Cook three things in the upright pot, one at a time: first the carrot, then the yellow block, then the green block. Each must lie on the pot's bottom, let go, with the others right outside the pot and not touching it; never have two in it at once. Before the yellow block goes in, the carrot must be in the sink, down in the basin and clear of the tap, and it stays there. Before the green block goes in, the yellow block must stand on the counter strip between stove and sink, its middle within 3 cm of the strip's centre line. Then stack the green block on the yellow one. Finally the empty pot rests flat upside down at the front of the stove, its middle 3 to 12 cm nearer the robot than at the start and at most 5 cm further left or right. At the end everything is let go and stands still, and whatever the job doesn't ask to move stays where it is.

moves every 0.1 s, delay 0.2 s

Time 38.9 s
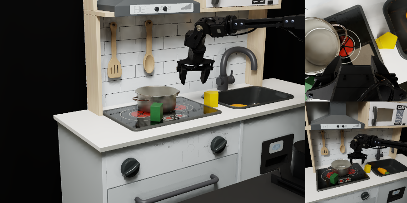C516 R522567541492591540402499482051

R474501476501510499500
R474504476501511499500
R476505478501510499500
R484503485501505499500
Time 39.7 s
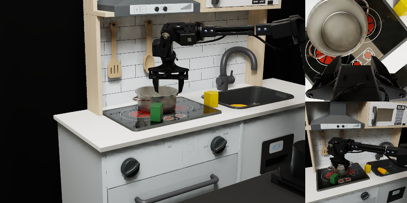C516 R507570528504592540400500509051

R492502492502504499500
R492501493501503500500
R494500494501503500500
R495499494501503500500
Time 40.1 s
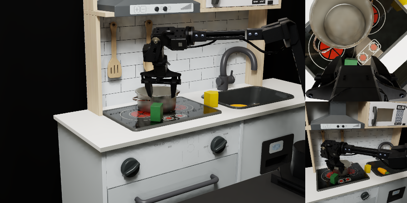C516 R503572524507592540401501515051

R494500494501502499500
R494501494501503500500
R496500494
R498498496
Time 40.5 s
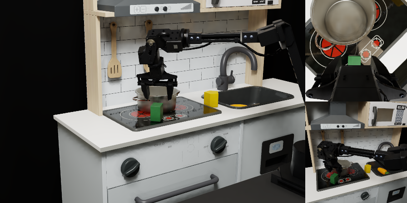C516 R501573523509591539402501519051

R499497498
R500497498
R500497498
R500496498
R500497499
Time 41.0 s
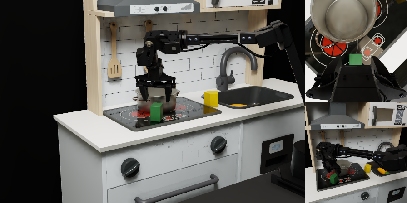C516 R501573522509591539402501520051

R499498499
hold
hold
hold
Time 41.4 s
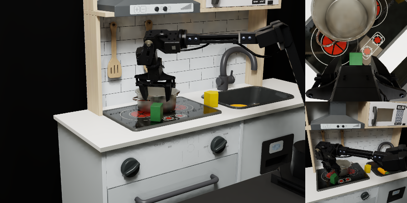C516 R501573521509591540402501520051

hold
R500507500
R500515500
R500522500
R499523500
R500522500
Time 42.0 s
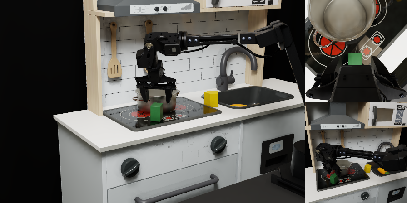C516 R501576521510591540402501522051

R500521500
R500512500500499499460
R500506500500499499460
R500503500500499500463
